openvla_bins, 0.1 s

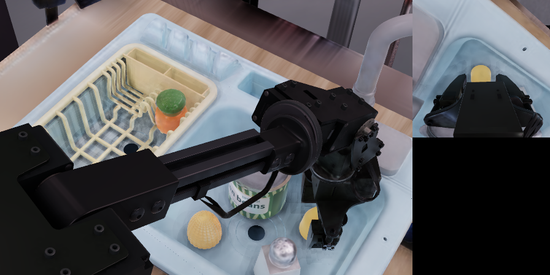R 108 77 587, -1 61 79, 0 79 -61, 40. Camera 571, 0 -61 -79

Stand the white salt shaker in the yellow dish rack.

128 126 127 129 129 127 209
